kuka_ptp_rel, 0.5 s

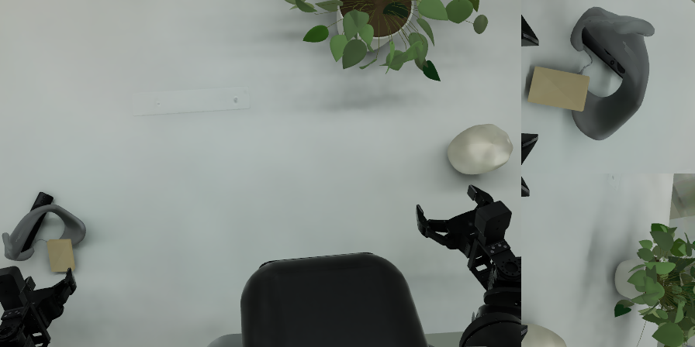R joints 56 -7 -23 -135 -8 23 30, 264 -318 191, 80 24 -55, 28 -96 -2, 107. L joints 74 39 29 -110 53 15 -2, 149 509 86, 58 5 -81, 14 -99 4, 81. Camera 167 51 1186, 16 -1 -99, -7 -100 0

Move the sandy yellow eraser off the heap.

L: PTP_REL {A1 -0.31, A2 1.21, A3 -2.16, A4 6.88, A5 -9.34, A6 -8.45, A7 -9.37}
L: GRIP(82.4)
